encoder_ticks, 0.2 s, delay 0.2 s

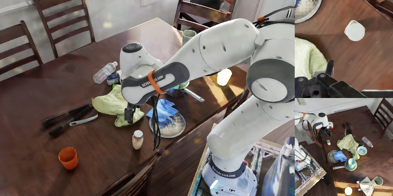R joints -25 -19 23 -152 12 135 -20, 405 -13 235, 0 1 -100, -17 98 1, 88. Camera 63 586 1060, 29 -63 -72, -90 -43 1
1762,1834,2315,321,2186,3581,1815,88

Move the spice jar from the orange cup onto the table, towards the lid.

done
